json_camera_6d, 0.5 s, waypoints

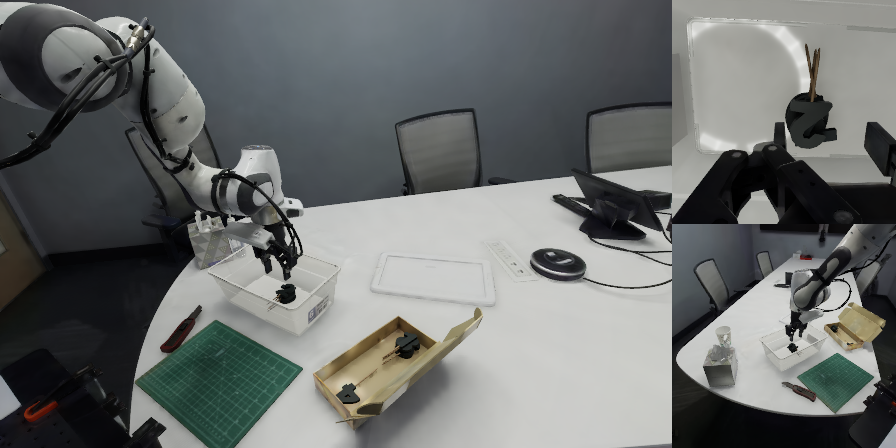R -158 133 934, 6 89 44, -84 -20 51, 62. Camera 631, -9 -88 -46
{"arm": {"position": [-0.158, 0.133, 0.934], "rotation": [-0.539, 0.403, -0.740, -0.840, -0.197, 0.505], "gripper": 0.062}}

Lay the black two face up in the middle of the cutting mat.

{"arm": {"position": [-0.145, 0.131, 0.946], "rotation": [-0.545, 0.426, -0.722, -0.834, -0.182, 0.521], "gripper": 0.062}}
